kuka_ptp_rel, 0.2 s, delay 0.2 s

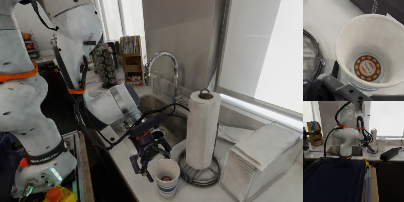R joints -10 5 -15 -157 -111 141 -24, 343 -261 82, 17 -73 -66, -97 -25 3, 88. Camera 195 -562 550, 35 80 -48, 90 -43 -8

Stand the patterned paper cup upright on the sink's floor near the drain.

PTP_REL {A1 0.28, A2 0.09, A3 -0.37, A4 0.07, A5 -0.23, A6 0.16, A7 0.29}
